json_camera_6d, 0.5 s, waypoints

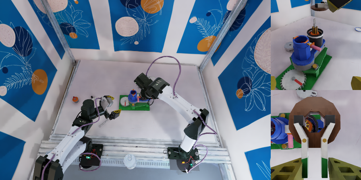R 84 23 884, 3 9 100, 100 4 -3, 25. L -122 92 880, 81 -30 50, 54 71 -45, 88. Camera 991, 3 -55 -84
{"right": {"position": [0.084, 0.023, 0.884], "rotation": [0.046, -0.995, 0.084, 0.999, 0.043, -0.033], "gripper": 0.025}, "left": {"position": [-0.122, 0.092, 0.880], "rotation": [0.225, -0.635, -0.739, 0.539, 0.713, -0.449], "gripper": 0.088}}

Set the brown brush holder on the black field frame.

{"right": {"position": [0.067, 0.018, 0.881], "rotation": [0.023, -0.998, 0.063, 1.000, 0.024, 0.014], "gripper": 0.014}, "left": {"position": [-0.122, 0.092, 0.880], "rotation": [0.226, -0.636, -0.738, 0.538, 0.713, -0.450], "gripper": 0.089}}
